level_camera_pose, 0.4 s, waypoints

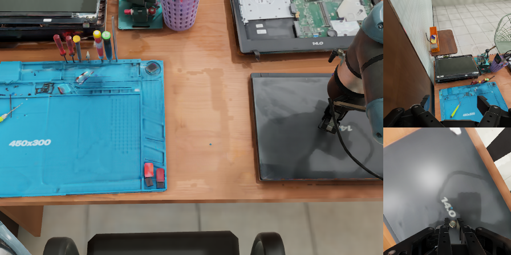R 298 799 395, 0 100 0, -47 0 -88, 19. L -404 376 376, 3 83 56, 100 3 -9, 88. Camera 835, 3 90 43, 100 -4 0
R574700349500600500453500412019 L399594344503583556600503491088

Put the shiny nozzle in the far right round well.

R574700349500600500453500412000
